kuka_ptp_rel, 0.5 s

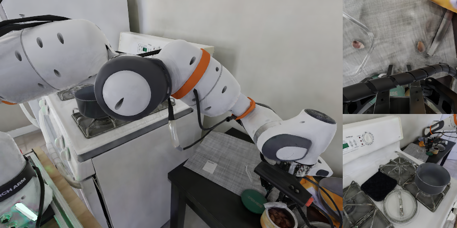R joints -36 73 -12 -53 14 126 -34, 569 -521 -148, -1 0 -100, -24 -97 0, 28. Camera 65 -474 404, 65 55 -52, 66 -75 2

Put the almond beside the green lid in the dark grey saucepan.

PTP_REL {A1 -0.02, A2 0.06, A3 0.00, A4 0.11, A5 0.00, A6 -0.05, A7 -0.01}
GRIP(28.3)
